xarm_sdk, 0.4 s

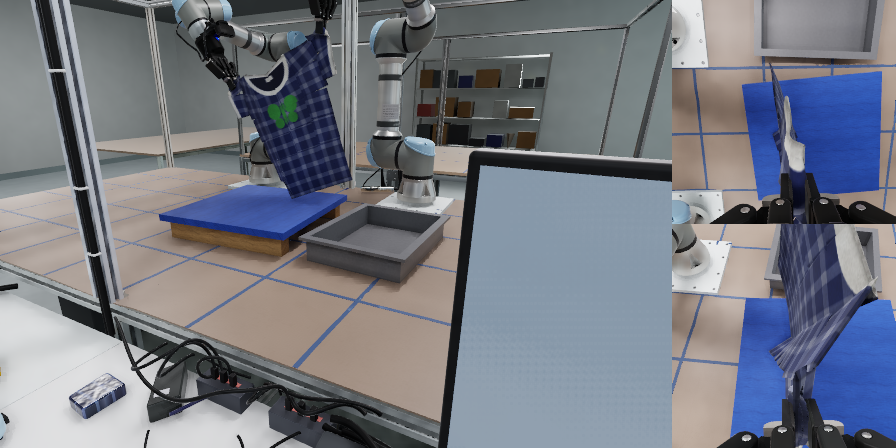R 411 -155 444, -7 53 -85, 99 11 -1, 12. L 389 168 593, 0 -11 -99, 100 1 0, 12. Camera 1451 774 411, -84 -44 -31, -46 89 0
right.set_servo_cartesian([410.8, -155.2, 444.0, -179.5, -32.2, 96.2])
right.set_gripper_position(117)
left.set_servo_cartesian([388.6, 168.1, 593.4, -180.0, 6.4, 90.3])
left.set_gripper_position(112)

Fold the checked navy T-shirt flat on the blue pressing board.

right.set_servo_cartesian([407.9, -173.2, 472.1, -179.3, -24.2, 95.6])
right.set_gripper_position(3)
left.set_servo_cartesian([381.7, 170.3, 589.4, -180.1, 7.7, 91.6])
left.set_gripper_position(0)
